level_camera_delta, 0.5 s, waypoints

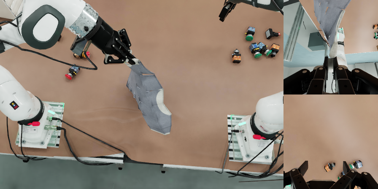R 410 962 762, 1 100 -1, 63 0 78, 89. L -24 721 389, 67 69 -25, 34 1 94, 11. Camera 1217, 1 94 35, 100 -1 0

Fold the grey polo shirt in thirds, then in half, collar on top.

R500500500500500500500 L476426467501454498489
